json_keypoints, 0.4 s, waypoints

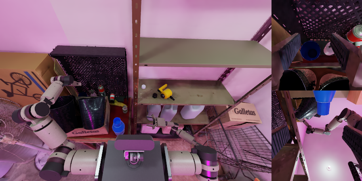R 337 -116 199, 0 96 27, -100 0 0, 75. L 618 545 356, 60 2 -80, 4 -100 0, 46. Camera -69 10 1147, 62 -2 -78, 1 -100 3
{"right": {"points": [337.1, -231.7, 166.0, 385.1, -116.4, 198.7, 289.6, -116.2, 198.9]}, "left": {"points": [545.5, 542.5, 451.7, 619.1, 512.5, 356.0, 616.6, 578.3, 356.1]}}

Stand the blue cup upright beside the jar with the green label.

{"right": {"points": [337.0, -231.7, 166.0, 384.9, -116.3, 198.7, 289.7, -116.2, 198.9]}, "left": {"points": [572.3, 530.2, 309.1, 626.6, 511.5, 201.8, 625.6, 553.3, 202.1]}}
